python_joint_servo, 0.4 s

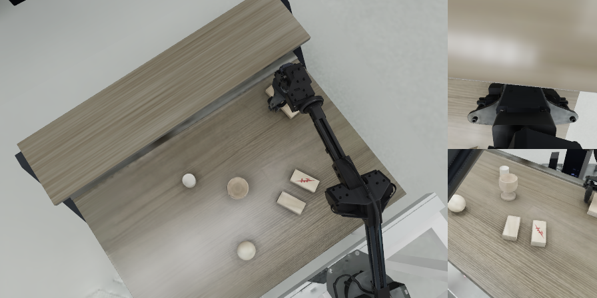R joints -11 49 -38 -2 80 -20, 455 -91 21, -3 -1 -100, 16 -99 1, 46. Camera 284 185 934, 16 -10 -98, -53 -85 0
arm.servo_j([-0.196, 0.851, -0.667, -0.027, 1.395, -0.346])
arm.gripper.move(0.046)

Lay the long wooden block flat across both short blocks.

arm.servo_j([-0.197, 0.858, -0.645, -0.024, 1.351, -0.347])
arm.gripper.move(0.017)
